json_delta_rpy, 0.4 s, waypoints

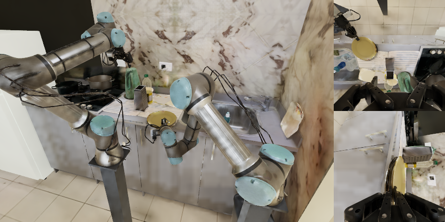R 343 186 30, 85 37 -38, 35 15 93, 6. L 376 452 412, 44 2 -90, -1 100 2, 87. Camera -630 -124 705, 84 25 -48, 28 -96 0

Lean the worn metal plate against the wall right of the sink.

{"right": {"position": {"x": 21.5, "y": 2.8, "z": 97.8}, "rotation": {"roll": -10.2, "pitch": 22.2, "yaw": -0.8}, "grip": 0.00}}
